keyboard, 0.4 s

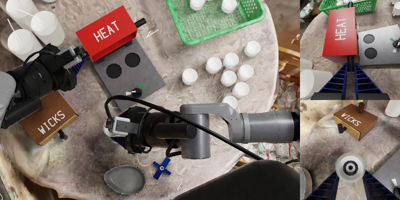R -100 981 116, -76 65 8, 9 -2 100, 47. L -186 909 302, 52 64 56, 51 30 -81, 17. Camera 1044, 0 98 20, 100 0 0

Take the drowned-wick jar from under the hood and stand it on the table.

R> f7 s4 j1 x46 L> x17
